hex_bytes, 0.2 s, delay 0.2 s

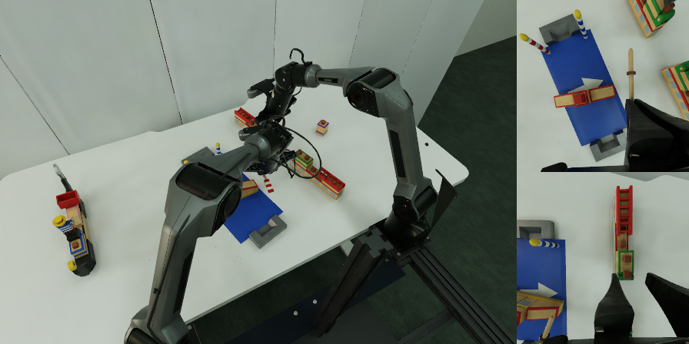R 42 700 781, -19 96 21, 74 0 67, 48. L 14 691 569, -10 93 35, 95 -1 31, 6. Camera 804, 0 78 63, 100 0 0

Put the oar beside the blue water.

8008008008008008008016DA92E8DE81A80479DFFF
